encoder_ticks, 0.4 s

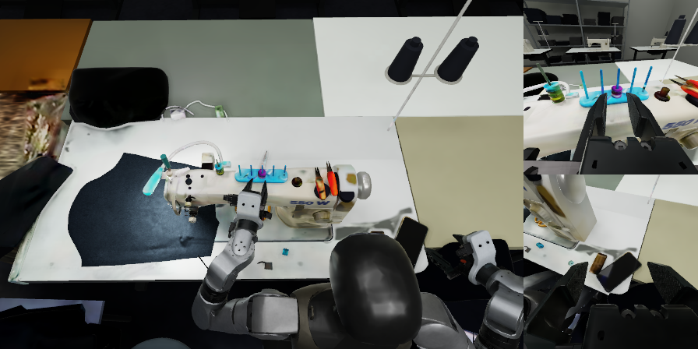R joints 27 -41 -71 -45 32 70 69, 162 -278 184, 72 32 -61, 37 -93 -5, 82. L joints -10 43 33 -56 -84 61 29, 292 167 257, 97 -20 -13, -20 -98 1, 26. Camera -24 157 937, 45 0 -90, 0 -100 0
2353,1587,1245,1538,2411,2844,2832,82,1932,2542,2428,1416,1092,2747,2382,26

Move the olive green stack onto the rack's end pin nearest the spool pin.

2353,1587,1245,1538,2411,2844,2832,82,2037,2725,2722,1620,926,2861,2191,25
